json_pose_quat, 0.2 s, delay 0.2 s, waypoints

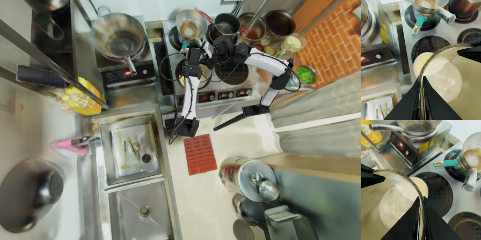R 310 128 579, 43 52 -74, 78 -62 2, 8. L 271 224 577, 59 -13 -80, -20 -98 1, 7. Camera -185 423 1288, 21 -13 -97, -19 -98 9
{"right": {"position": [0.310, 0.128, 0.579], "rotation": [0.149, -0.838, -0.409, -0.328], "gripper": 0.008}, "left": {"position": [0.271, 0.224, 0.577], "rotation": [0.037, 0.943, -0.093, 0.318], "gripper": 0.007}}

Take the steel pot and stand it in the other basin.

{"right": {"position": [0.311, 0.127, 0.577], "rotation": [0.150, -0.843, -0.401, -0.327], "gripper": 0.000}, "left": {"position": [0.271, 0.228, 0.575], "rotation": [0.032, 0.944, -0.079, 0.318], "gripper": 0.000}}
